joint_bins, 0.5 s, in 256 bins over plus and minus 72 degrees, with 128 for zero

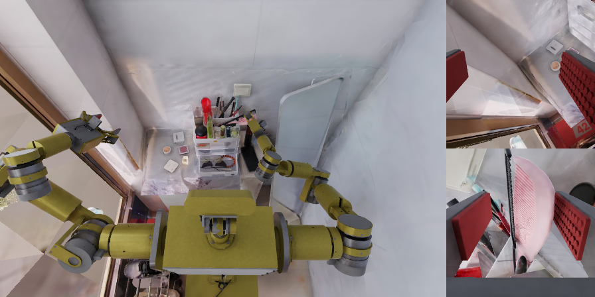R joints -48 89 -165 118 -15 -103 -51, 584 -129 295, 86 16 -49, -36 -49 -79, 50. L joints -48 39 125 117 54 132 -45, 374 400 537, 73 -10 -67, -47 -78 -40, 71. Camera -125 -7 1242, 50 0 -87, 1 -100 0

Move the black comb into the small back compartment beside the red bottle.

113 124 135 127 110 153 116 111 139 161 147 114 150 110 140 160
